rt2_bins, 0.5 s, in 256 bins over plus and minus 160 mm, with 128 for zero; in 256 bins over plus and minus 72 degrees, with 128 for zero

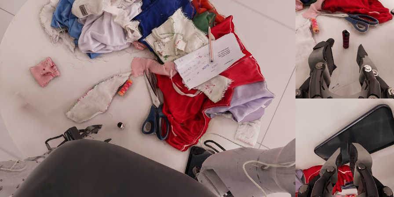R 234 -179 34, 0 0 -100, -90 44 0, 13. L 205 157 62, 82 -52 -22, -53 -85 1, 37. Camera 192 -1 1118, 16 8 -98, 42 -91 0

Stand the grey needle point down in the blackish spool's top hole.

0 128 128 122 128 128 128 228 128 128 128 128 128 128 176
